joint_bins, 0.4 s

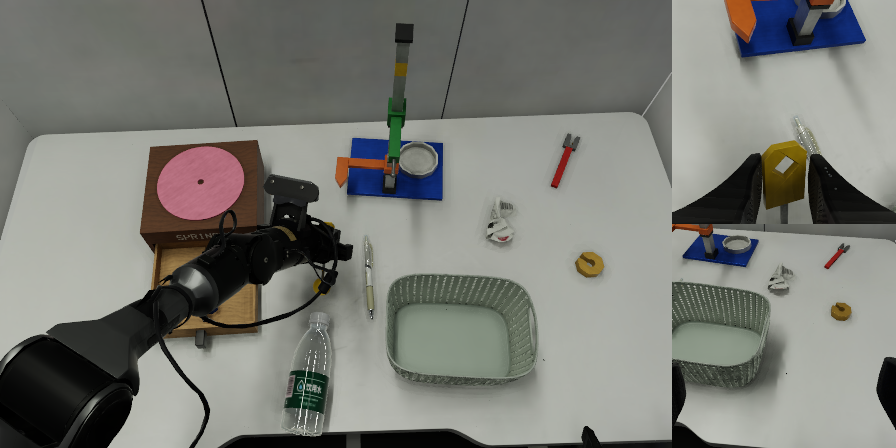R joints 5 -1 -29 1 63 -3, 99 -294 250, 88 8 -47, 10 -99 3, 100. L joints -29 109 -68 -22 12 9, 414 36 115, 52 -42 -75, -39 -89 23, 22. Camera 11 6 880, 48 2 -88, -2 -100 -3

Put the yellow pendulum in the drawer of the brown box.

128 128 128 128 128 128 255 147 138 98 155 198 96 28
